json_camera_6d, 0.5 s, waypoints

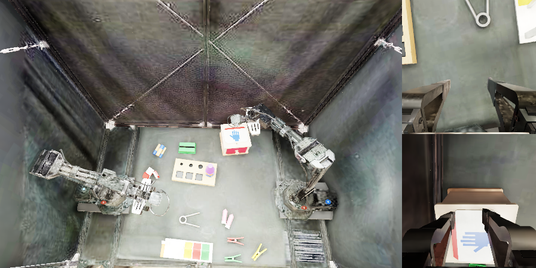R 266 -30 1217, 0 40 92, 8 91 -40, 37. L -226 314 1062, 34 48 81, -24 88 -42, 53. Camera 1239, -1 -44 -90
{"right": {"position": [0.266, -0.030, 1.217], "rotation": [0.996, -0.079, 0.029, 0.084, 0.912, -0.401], "gripper": 0.037}, "left": {"position": [-0.226, 0.314, 1.062], "rotation": [0.910, 0.046, -0.411, -0.235, 0.875, -0.422], "gripper": 0.053}}

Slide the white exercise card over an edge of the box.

{"right": {"position": [0.264, -0.012, 1.233], "rotation": [0.996, -0.081, 0.041, 0.091, 0.903, -0.421], "gripper": 0.038}, "left": {"position": [-0.226, 0.314, 1.062], "rotation": [0.911, 0.048, -0.410, -0.236, 0.875, -0.422], "gripper": 0.053}}
